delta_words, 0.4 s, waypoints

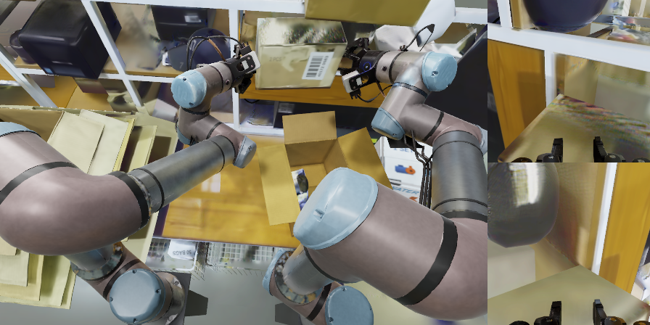R 300 565 667, -38 55 74, 1 80 -59, 33. L 36 576 666, 52 40 75, 0 -88 47, 32. Camera 1090, 1 87 49, 100 -1 0

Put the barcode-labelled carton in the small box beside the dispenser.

R right 37 down 35 near 105 tipaway 1 ccw 2 close 1 L right 46 down 35 near 117 ccw 1 tipright 1 open 1
